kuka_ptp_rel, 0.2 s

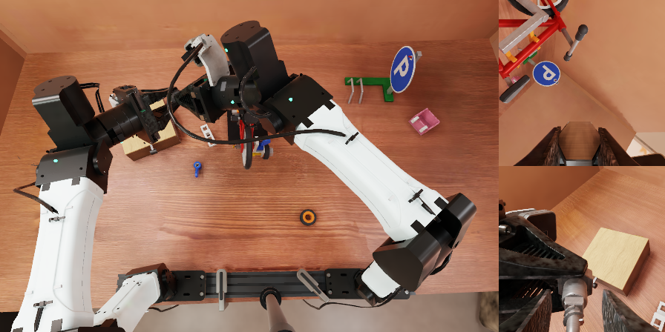R joints 40 106 104 -29 -29 13, 358 150 326, 28 85 -45, 76 -48 -43, 35. L joints 10 73 61 -18 54 -100, 362 177 315, 65 -70 -30, 58 20 79, 26. Camera 60 23 786, 32 2 -95, -1 -100 -2

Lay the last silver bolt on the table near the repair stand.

R: PTP_REL {A1 -0.10, A2 0.21, A3 0.00, A4 0.08, A5 -0.09, A6 -0.07}
R: GRIP(33.5)
L: GRIP(15.7)
